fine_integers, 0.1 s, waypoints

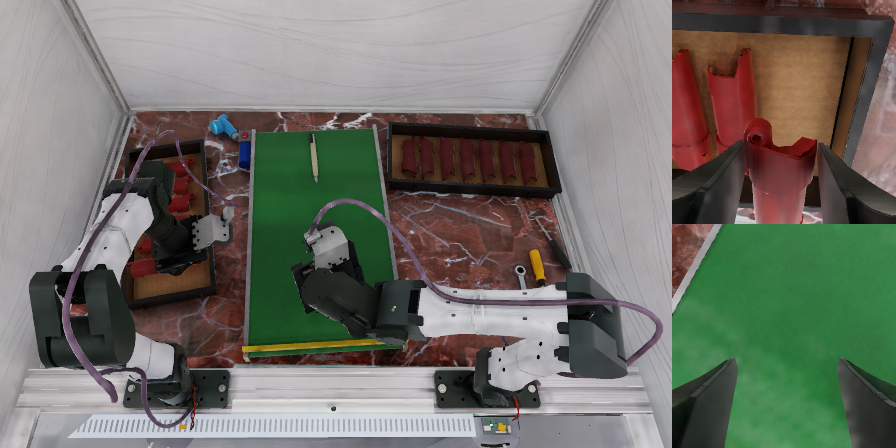R 174 25 169, 77 41 -48, 47 -88 1, 63. L 239 320 88, 5 -20 -98, -98 -20 0, 41. Camera -182 6 952, 51 -1 -86, 0 -100 1
17370,2501,16922,-24377,-6176,-14440,6346,23932,31956,8822,23324,-18971,2430,4065

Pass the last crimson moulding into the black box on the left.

17310,2511,16900,-24323,-6165,-14454,6382,23887,31632,8385,23038,-18939,2344,1562
